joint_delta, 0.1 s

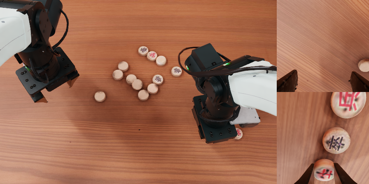R joints 27 97 50 -43 -1 103, 235 -131 18, -2 1 -100, -98 -22 2, 23. L joints -8 100 69 -60 0 -44, 304 209 85, 0 0 -100, 61 -80 0, 57. Camera -7 20 707, 44 1 -90, 1 -100 0

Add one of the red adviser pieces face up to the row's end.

R500506496506498500513 L454535548508513629492
